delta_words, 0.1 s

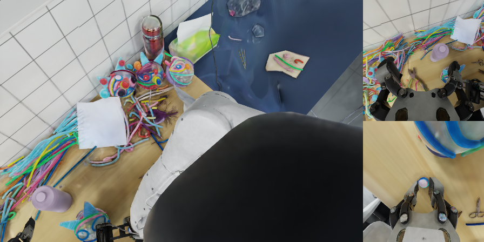R -155 1000 7, -35 93 -15, -22 7 97, 26. L -431 780 1, -35 59 72, 90 -1 44, 120. Camera 1016, 0 94 35, 100 0 0

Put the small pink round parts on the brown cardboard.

R right 8 up 19 away 3 tipaway 0 close 26
